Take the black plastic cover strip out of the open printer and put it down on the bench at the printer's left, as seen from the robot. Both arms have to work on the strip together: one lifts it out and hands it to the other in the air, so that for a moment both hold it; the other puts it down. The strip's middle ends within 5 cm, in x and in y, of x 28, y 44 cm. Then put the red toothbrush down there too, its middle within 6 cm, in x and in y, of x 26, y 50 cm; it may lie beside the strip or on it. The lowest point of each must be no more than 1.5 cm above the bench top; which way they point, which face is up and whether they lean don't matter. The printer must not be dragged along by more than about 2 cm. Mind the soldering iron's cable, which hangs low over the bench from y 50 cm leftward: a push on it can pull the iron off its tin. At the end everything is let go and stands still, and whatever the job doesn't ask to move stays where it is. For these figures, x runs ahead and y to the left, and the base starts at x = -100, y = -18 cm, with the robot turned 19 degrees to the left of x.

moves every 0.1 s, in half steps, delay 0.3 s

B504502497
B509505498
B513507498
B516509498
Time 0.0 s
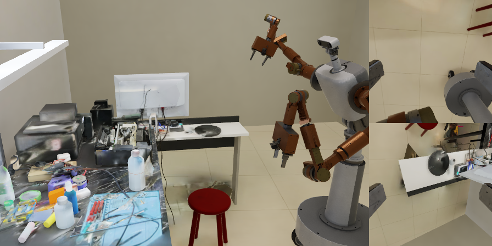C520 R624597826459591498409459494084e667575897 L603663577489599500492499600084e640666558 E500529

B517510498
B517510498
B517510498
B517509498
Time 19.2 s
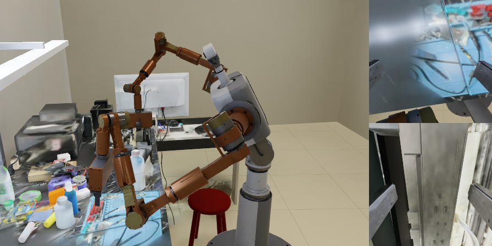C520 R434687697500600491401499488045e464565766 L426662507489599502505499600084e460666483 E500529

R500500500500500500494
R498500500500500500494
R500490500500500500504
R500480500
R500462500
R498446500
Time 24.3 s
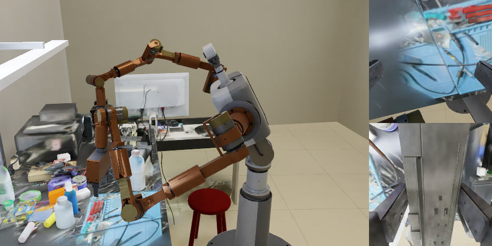C520 R400661636501600499498501600039e454566697 L422660527491599506517496598084e454660491 E500529

L517474681500522492500e453418584
L531476679498518490500e459408588
L541480671496512490500e466400589
L546482660494506490500e474392591
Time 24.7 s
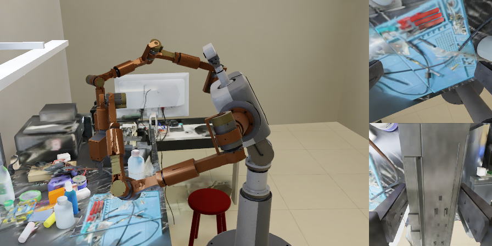C520 R400661636501600499498501600039e454566697 L422656563498600508533493594084e445645506 E500529

L548486646492500490500e484388591
L545490632490492492500e494386588
L537492619490486496500e503386586
L526492605490482500500e513388582
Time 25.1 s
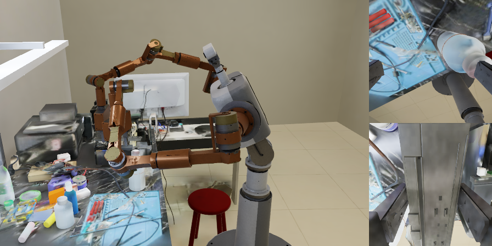C520 R400661636501600499498501600039e454566697 L432653597507600504537494593084e439624524 E500529

L516492591492476502500e521396573
L505490580496474506500e527404565
L493486570498474508500e528414559
L484484561498474510500e532424553
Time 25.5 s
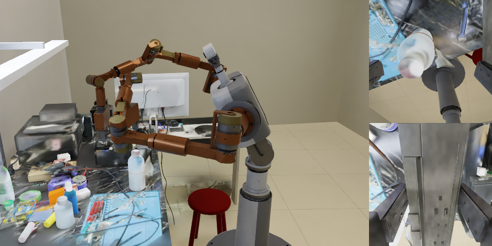C520 R400661636501600499498501600039e454566697 L438652620509600498524500597084e441602541 E500529

L482484551500476510500e530436545
L482484541502480508500e525450533
L483486529502486506500e519464523
L491492516502492504500e510480512
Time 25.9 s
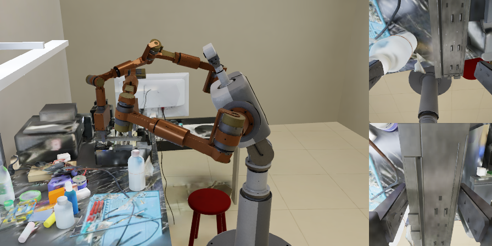C520 R400661636501600499498501600039e454566697 L436650633503600498505502600084e446587551 E500529

L496496506e504492504
hold
hold
hold
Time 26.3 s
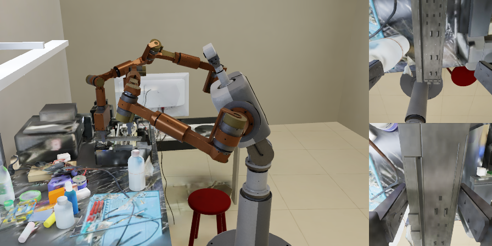C520 R400661636501600499498501600039e454566697 L433648637500600500498500600084e449581555 E500529

hold
L500530500e496514498
L500582500e488542496
L502592498e488550496
L502550496e494528498
L500512496
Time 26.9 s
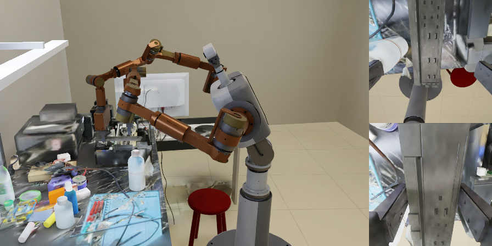C520 R400661636501600499498501600039e454566697 L434655638500600500498500600084e449583555 E500529

hold
hold
hold
L500500500500500500460
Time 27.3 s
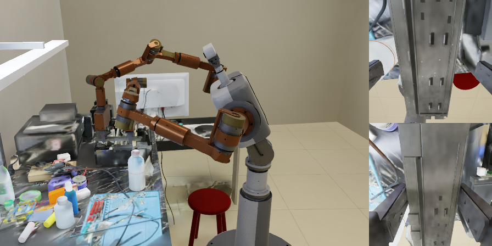C520 R400661636501600499498501600039e454566697 L434662637501600499498501600084e447588555 E500529

L500500500500500500460
L500500500500500500469
L500500500500500500485
L500500500500500500493
L500500500500500500494
